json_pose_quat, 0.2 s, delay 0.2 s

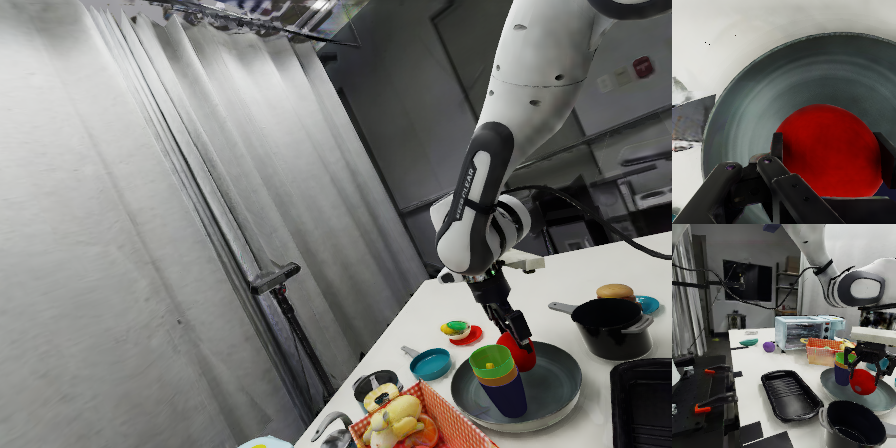R 608 -205 84, -4 -1 -100, -65 76 1, 64. Camera 345 449 519, 66 -75 -7, -70 -58 -43
{"arm": {"position": [0.608, -0.205, 0.084], "rotation": [0.019, 0.348, -0.937, 0.001], "gripper": 0.064}}

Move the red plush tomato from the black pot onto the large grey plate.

{"arm": {"position": [0.616, -0.206, 0.064], "rotation": [0.002, 0.339, -0.941, -0.002], "gripper": 0.025}}
